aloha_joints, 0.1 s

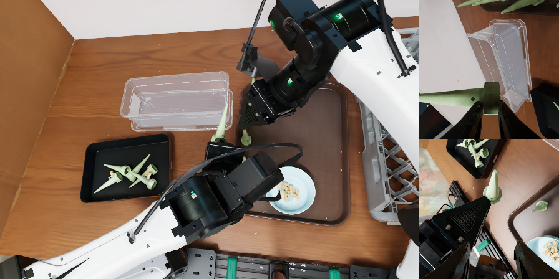R joints 36 113 120 -85 -41 -1, 273 62 274, -23 63 -75, 56 -54 -63, 38. L joints -55 64 49 -48 -50 57, 246 131 210, 80 21 -56, -60 26 -76, 14. Camera 40 24 754, 37 22 -91, 10 -98 -19
[-0.960, 1.121, 0.855, -0.840, -0.874, 0.998, 0.15, 0.621, 1.972, 2.089, -1.478, -0.707, -0.021, 0.40]

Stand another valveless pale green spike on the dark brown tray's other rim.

[-0.961, 1.121, 0.855, -0.840, -0.874, 0.998, 0.08, 0.633, 1.991, 2.097, -1.457, -0.702, -0.005, 0.42]
